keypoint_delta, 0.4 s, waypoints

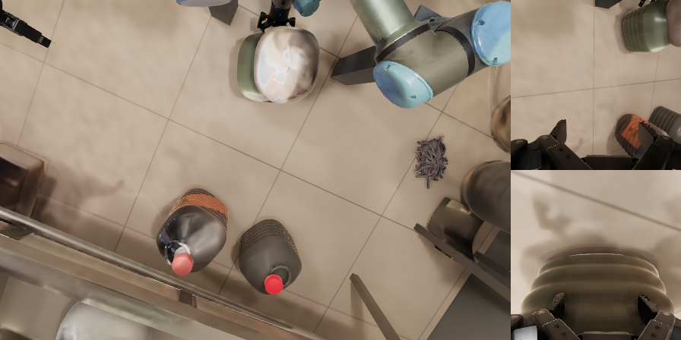R 141 1419 250, -10 81 -58, 99 2 -14, 87. L -523 894 150, 29 89 -34, 83 -42 -38, 87. Camera 1531, 4 97 -22, 100 -5 0

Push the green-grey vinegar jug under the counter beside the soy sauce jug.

R498503497497497493506495494 L500500500504498498496502502
